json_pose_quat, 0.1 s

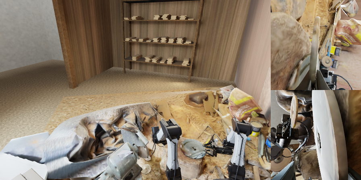R 301 -143 40, 37 91 -18, -7 -16 -98, 53. L 389 128 90, 55 -76 -35, 21 -28 94, 6. Camera -621 455 998, 91 -3 -41, -3 -100 0
{"right": {"position": [0.301, -0.143, 0.040], "rotation": [0.629, -0.754, 0.148, -0.120], "gripper": 0.053}, "left": {"position": [0.389, 0.128, 0.090], "rotation": [0.543, 0.781, 0.255, 0.176], "gripper": 0.006}}

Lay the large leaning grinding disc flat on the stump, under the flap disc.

{"right": {"position": [0.294, -0.146, 0.011], "rotation": [0.593, -0.783, 0.159, -0.102], "gripper": 0.055}, "left": {"position": [0.388, 0.126, 0.090], "rotation": [0.543, 0.782, 0.253, 0.174], "gripper": 0.000}}
